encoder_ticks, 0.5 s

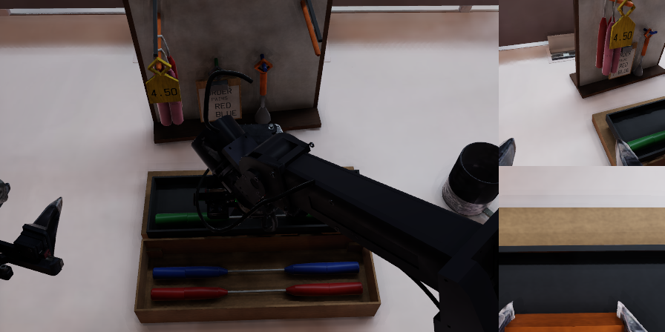R joints 42 124 102 -45 19 38, 405 3 63, 46 1 -89, 3 -100 1, 70. L joints 2 43 27 1 16 4, 310 265 217, 93 -24 -26, -25 -97 0, 64. Camera 4 -1 721, 58 2 -82, 2 -100 -1
2528,3455,3208,1535,2269,2477,70,2068,2532,2358,2056,2230,2089,64

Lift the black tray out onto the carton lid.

2528,3464,3175,1592,2269,2473,29,2068,2532,2358,2056,2230,2089,64
